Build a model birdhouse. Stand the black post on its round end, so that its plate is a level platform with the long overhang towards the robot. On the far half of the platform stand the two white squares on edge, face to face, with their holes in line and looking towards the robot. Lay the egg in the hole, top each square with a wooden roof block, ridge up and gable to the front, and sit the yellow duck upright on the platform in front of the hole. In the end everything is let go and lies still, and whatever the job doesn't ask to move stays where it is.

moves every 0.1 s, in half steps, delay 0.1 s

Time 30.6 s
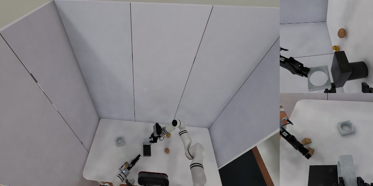C547 R520793378446584501501500600029e580721328 L496813353562520576478597493044e427756261

R500514503 L448508528493498536484
R501508502 L447508529493498536500
R500502503500500500514 L447510529493496536500
R498500501500500500514 L449508529493498536500
R498500501500500500512 L451506531493498536500
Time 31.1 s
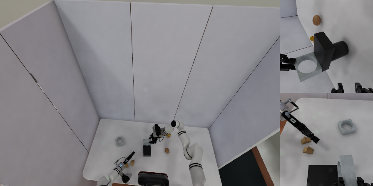C547 R520795378446584501501500600039e579721328 L483815361550544575448584486028e418750260

L449506532494498538500
L451506531493498536500
L449506532493498536500
L450506534494498535500
L450506534494498535500
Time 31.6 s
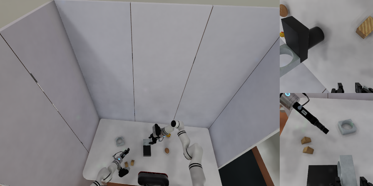C547 R520795378446584501500500600042e578721328 L468817370529563572422559480028e414747270

L450506534496498537500
L452506533496498537500
L452508533493496536500
L455506533493496536500e507490568
L456508532493498533500e512490564
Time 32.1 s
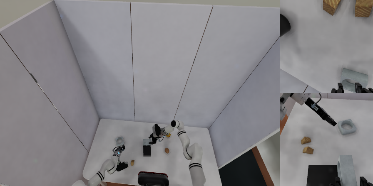C547 R520795378446584501501500600042e578721328 L457819377507573569408532475028e415746282

L458506528495500529500
L469506519496498521500
L481506515497498515500
L481506512497498515500
L483504511498498514500
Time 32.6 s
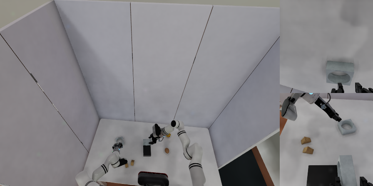C547 R520795378446584501501500600042e578721328 L448820383491575566404512473028e418745292

L487504510499500511500
L489504509497500510500
L491502505498500507500
L495502504499500506500
L490504503498498507500
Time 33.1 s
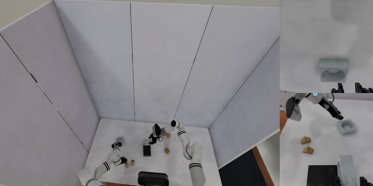C547 R520795378446584501501500600042e578721328 L445820385485574565404504473028e420745296

L489504506498498507500
L495504504
hold
hold
hold
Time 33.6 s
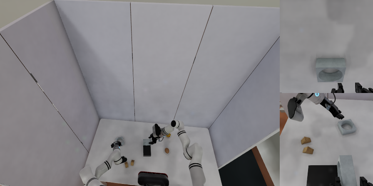C547 R520795378446584501501500600042e578721328 L444821385482574564404501472028e422745298

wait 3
L498512507
L495522514500500503500
L497536522
L499546528
L499544524
L500536520
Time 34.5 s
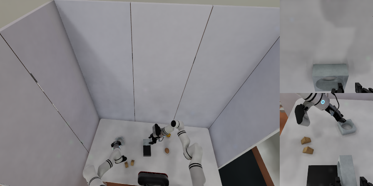C547 R520795378446584501501500600042e578721328 L442830391481574564404499472028e427747300

L501528514
L501522512
L503512508
L504504505
L502500503502502499471
